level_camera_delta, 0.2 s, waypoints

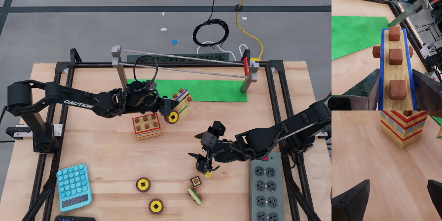R 89 925 279, -72 62 31, 38 -2 93, 63. L 14 888 431, 86 43 28, 51 -69 -51, 31. Camera 1023, -1 91 41, 100 1 0

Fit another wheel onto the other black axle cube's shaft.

R520518481499487495501 L500500500500500500469
